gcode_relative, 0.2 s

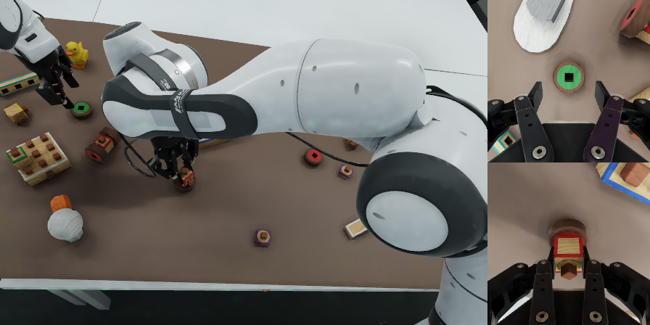R 380 35 44, -26 -32 -91, 75 -67 2, 32. L 572 328 66, 3 -25 -97, -100 -8 -1, 67. Camera 8 11 714, 52 -15 -84, -2 -99 16

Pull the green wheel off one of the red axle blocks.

T1 G91 G1 X0.0 Y0.0 Z0.0 A0.0 B0.0 C0.0 S0.1
T2 G91 G1 X0.0 Y0.0 Z0.0 A0.0 B0.0 C0.0 S67.8
